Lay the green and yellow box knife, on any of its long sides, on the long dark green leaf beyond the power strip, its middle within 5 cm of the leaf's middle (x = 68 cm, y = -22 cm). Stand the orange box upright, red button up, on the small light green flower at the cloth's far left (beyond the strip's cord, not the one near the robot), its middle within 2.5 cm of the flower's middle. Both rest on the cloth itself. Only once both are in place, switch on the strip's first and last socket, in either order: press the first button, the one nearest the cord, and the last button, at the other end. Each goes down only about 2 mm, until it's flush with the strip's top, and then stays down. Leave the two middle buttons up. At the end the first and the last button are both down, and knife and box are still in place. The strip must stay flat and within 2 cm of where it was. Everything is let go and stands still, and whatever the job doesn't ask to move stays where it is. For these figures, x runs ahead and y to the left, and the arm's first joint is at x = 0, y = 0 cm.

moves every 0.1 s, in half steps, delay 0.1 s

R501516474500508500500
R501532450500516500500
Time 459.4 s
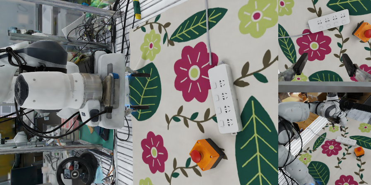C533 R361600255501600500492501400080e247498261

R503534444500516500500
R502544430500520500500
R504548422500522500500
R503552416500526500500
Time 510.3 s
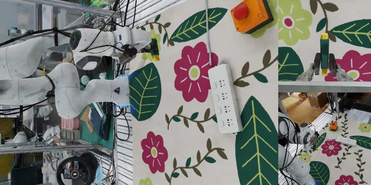C533 R310647299499600501598501519018e242498269

R583512437
R571512448
R573514444
R575516442
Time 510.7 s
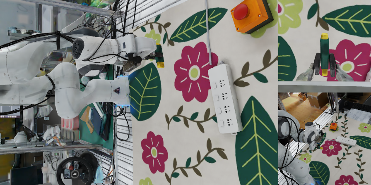C533 R318646291500600501598500519018e246498268

R581516434
R569516444
R571516438
R573516434
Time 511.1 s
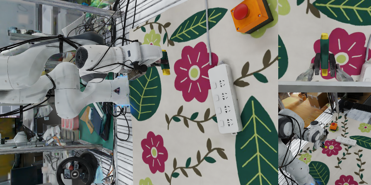C533 R326646283501600502598499519018e251499266

R578516426
R567516436496498504490
R569518434496498504490
R570518432496498504490
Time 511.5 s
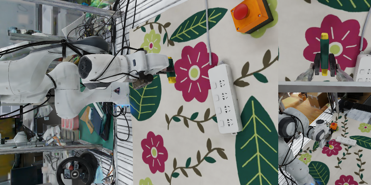C533 R335646275501600502598499519018e256500265

R578518424496496504490
R567520434494496504490
R568520428494498504490
R570522426494498504490
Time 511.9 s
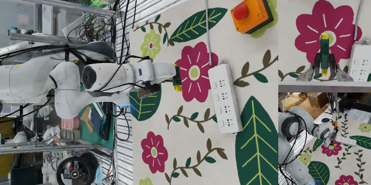C533 R343646266501600502598499519018e261501263

R576522418496498504490
R564522428496498504490
R566524426496498504490
R568524424496498504490
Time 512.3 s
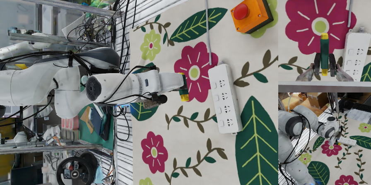C533 R351645257501600502598499519018e266503261

R576524420496498504490
R564524430
R566526426
R568528424496498504490
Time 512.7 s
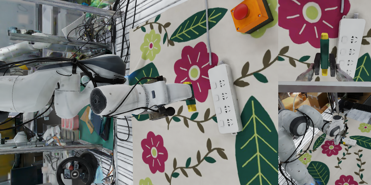C533 R359645249501600502598498520018e272506258

R574528418
R562528429
R564528424
R566530422
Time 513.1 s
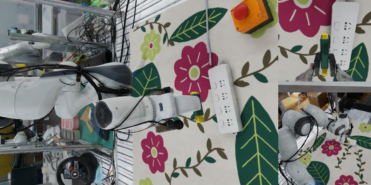C533 R367645240502600501598498520018e277509255

R574530416
R560530431
R562532429
R564534426
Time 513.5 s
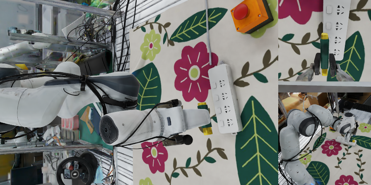C533 R375645231502600501598498520018e282513252

R568532424
R574534416
R575534410
R568536420
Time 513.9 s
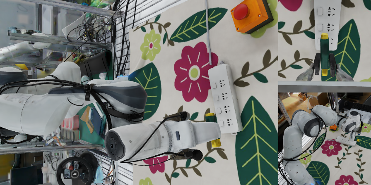C533 R383644223502600501598498520018e287517249

R570538418
R572540418
R558540433
R560542431
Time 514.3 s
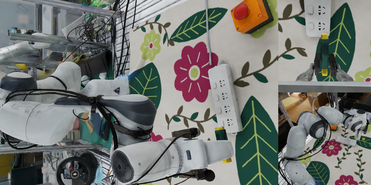C533 R392644213501600501598498520018e292523245

R560546429
R560556429
R558568429
R547584441
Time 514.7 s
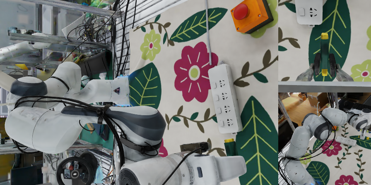C533 R399645205501600501598498520018e297530241

R538596454
R526598469
R517594479
R513576483
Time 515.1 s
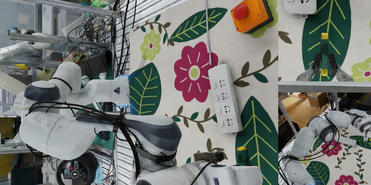C533 R403652200501600501598499520018e302538238

R511568483
R511562483
R509556485
R509556485
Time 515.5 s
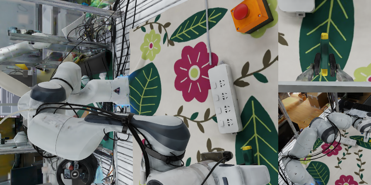C533 R403657200499600502598500520018e304542237

R509556485
R505552490
R500548492
R496544496
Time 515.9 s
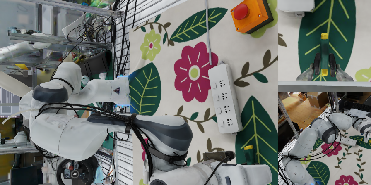C533 R403659200499600502598501520018e304543237

R492542500
R492540500496500500540
R492540498496500500540
R492536496496500500540
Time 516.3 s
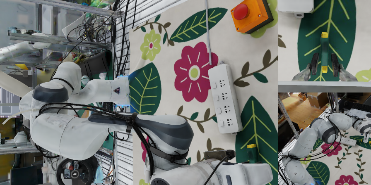C533 R403660201499600502598500520038e304543237

R492536494496500500523
R492536494496500500510
R492536494
R492536494
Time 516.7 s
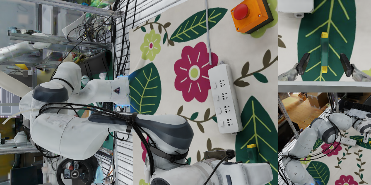C533 R403660201499600502598500521071e304543237

R492536494
R492534494
R496526494
R500516492
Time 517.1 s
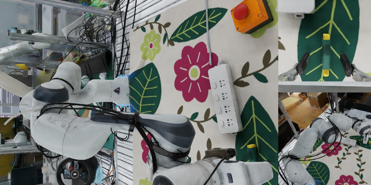C533 R402663201500600502598500520071e305543237

R502508492
R504504492
R504502492
R502502492
R502502492
R502502492
R502502492
R502502492
R502502492
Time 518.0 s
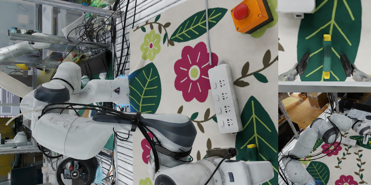C533 R402664201500600502598500520071e305544237

R504504494
R504504496
R504504498
R504502498
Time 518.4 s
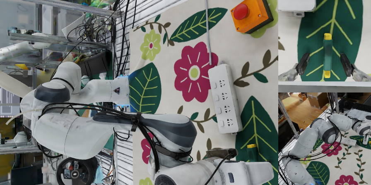C533 R402664201499600501598500520071e305544237

R504502498
R504502498
R504502498
R504502498
R504502498
R504502496
R504502496
R504502496
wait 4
R502480498
R500462500
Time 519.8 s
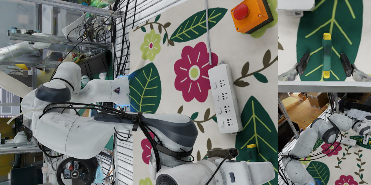C533 R402664200500600500598500521071e305544237

R494442506
R483424515
R464424532502502504491
R443432549502502506491
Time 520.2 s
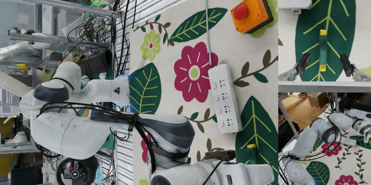C533 R405659200502600499598498521069e304542238

R425450564502502506482
R414464575502502506482
R406476581502502504482
R402482585502502502482
